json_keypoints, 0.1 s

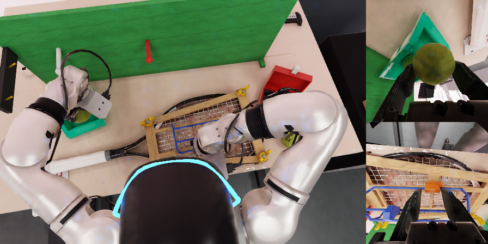R 172 -79 75, 2 0 -100, -13 99 -1, 39. L 319 264 99, -2 33 -94, -90 40 16, 59. Camera 59 -4 692, 31 -4 -95, -11 -99 0
{"right": {"points": [169.6, -78.4, 194.5, 175.8, -107.9, 74.7, 168.1, -49.8, 74.4]}, "left": {"points": [322.2, 224.3, 212.3, 284.0, 279.7, 105.4, 355.0, 247.9, 92.6]}}

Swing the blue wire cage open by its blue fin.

{"right": {"points": [164.1, -93.8, 218.4, 170.7, -118.4, 98.5, 166.3, -68.6, 98.5]}, "left": {"points": [322.5, 225.0, 212.7, 289.2, 277.6, 104.6, 350.5, 250.1, 93.8]}}
